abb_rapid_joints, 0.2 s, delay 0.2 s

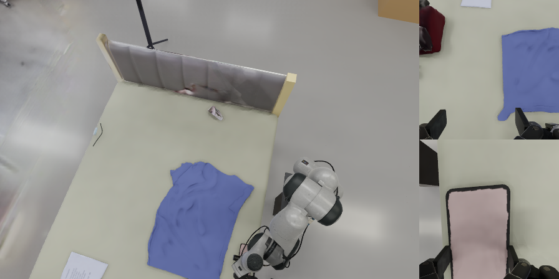R joints 58 22 3 -140 -5 162 -26, 225 122 4, 0 0 -100, 100 1 0, 77. L joints 7 -64 4 -163 -1 126 11, 346 351 385, 46 0 -89, -3 -100 -2, 89. Camera 417 149 1626, 9 -38 -92, -97 -24 0
T_ROB_R: MoveAbsJ [57.9,22.5,3.3,-139.9,-4.7,162.0,-25.5], vmax, fine, tool0;
T_ROB_R: g_MoveTo 76.8;
T_ROB_L: MoveAbsJ [7.0,-63.5,3.7,-163.1,-0.8,126.5,10.7], vmax, fine, tool0;
T_ROB_L: g_MoveTo 89.2;

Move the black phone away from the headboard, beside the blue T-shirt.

T_ROB_R: MoveAbsJ [57.7,21.9,3.4,-140.3,-4.2,161.7,-25.9], vmax, fine, tool0;
T_ROB_R: g_MoveTo 37.0;
